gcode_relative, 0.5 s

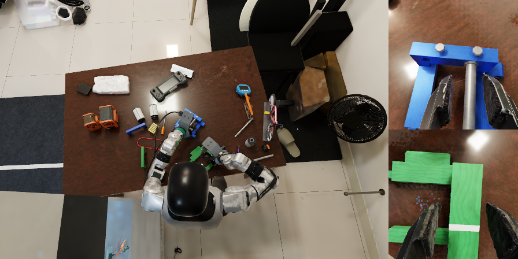R 223 -84 40, 40 39 -83, 70 -71 0, 53. L 377 16 40, 67 -46 -58, -56 -83 0, 37. Camera 1 -12 1078, 31 2 -95, 1 -100 -1

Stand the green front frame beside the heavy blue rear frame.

T1 G91 G1 X-1.3 Y1.4 Z-0.9 A0.0 B0.3 C0.1 S12.5
T2 G91 G1 X0.0 Y0.0 Z0.0 A0.0 B0.0 C0.0 S0.0
